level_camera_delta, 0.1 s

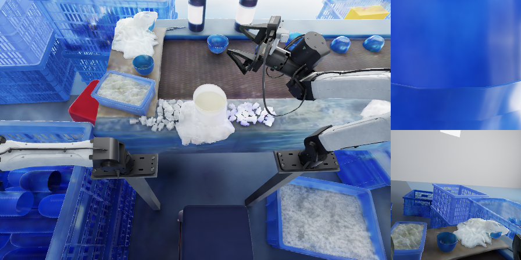R 134 378 513, -91 -18 38, 41 -15 90, 97. L -714 818 141, -8 100 0, 0 0 100, 86. Camera 665, 3 87 50, 100 -3 0

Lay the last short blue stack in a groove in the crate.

R500500500500500500501 L514526497501499493486
